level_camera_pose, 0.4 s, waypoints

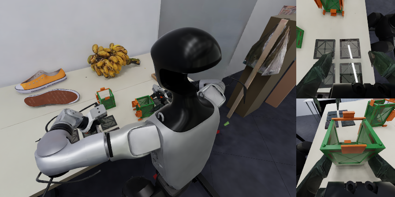R 5 531 544, -82 46 -33, -36 4 93, 73. L -177 508 377, 56 77 31, 49 -1 -87, 80. Camera 572, 0 66 75, 100 0 0
R501633386418546467464504593073 L456627344556577531549499413080

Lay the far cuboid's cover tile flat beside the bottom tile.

R489629393411543513516502599060 L452621344556577531550499413082
